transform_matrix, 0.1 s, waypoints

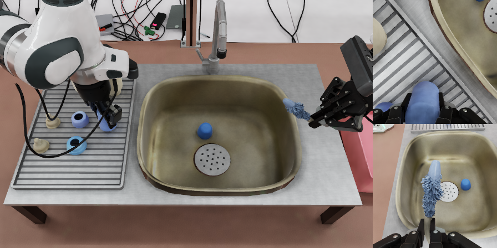R 389 -268 317, -1 57 -82, 100 1 0, 12. L 460 226 208, -3 -1 -100, -63 -77 2, 44. Camera -1 7 873, 56 1 -83, 2 -100 0
right matrix: -0.008 1.000 -0.011 0.389 0.819 0.013 0.573 -0.268 0.573 -0.005 -0.819 0.317; gripper: 0.012
left matrix: 0.775 -0.632 -0.027 0.460 -0.632 -0.775 -0.008 0.226 -0.016 0.024 -1.000 0.208; gripper: 0.044

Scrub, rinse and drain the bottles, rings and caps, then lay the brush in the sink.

right matrix: -0.005 1.000 -0.010 0.390 0.819 0.010 0.574 -0.268 0.574 -0.005 -0.819 0.317; gripper: 0.000
left matrix: 0.776 -0.631 -0.005 0.475 -0.631 -0.776 -0.014 0.223 0.005 0.014 -1.000 0.204; gripper: 0.004
